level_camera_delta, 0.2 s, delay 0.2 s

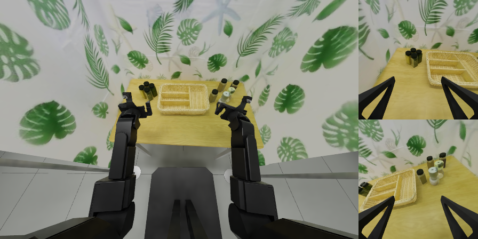R 255 440 333, -1 38 92, 95 30 -11, 100. L -214 421 342, -3 34 94, 100 -2 3, 99. Base. Camera 642, 0 87 50, 100 0 0

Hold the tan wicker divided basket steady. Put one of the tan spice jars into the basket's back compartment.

R500500500500500500499 L500500500500500500500 B520504500
